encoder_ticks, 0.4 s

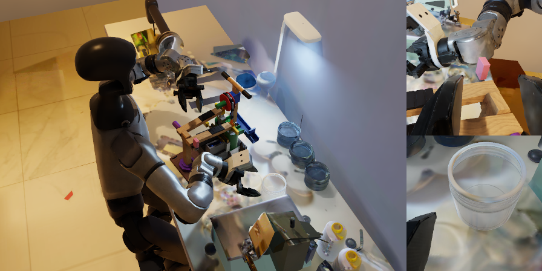R joints -51 -66 74 -27 94 -17 -75, 325 -191 74, 81 -27 -51, -32 -95 0, 80. L joints -43 59 -13 -21 -75 44 -55, 205 16 218, -16 -98 -14, -96 12 25, 37. Camera -43 -771 1028, 22 63 -75, 94 -33 0
1465,1302,2889,1746,3117,1859,1194,80,1563,2719,1899,1809,1193,2554,1424,37

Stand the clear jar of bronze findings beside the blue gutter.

1461,1298,2883,1745,3110,1859,1195,81,1563,2719,1899,1809,1193,2554,1424,38
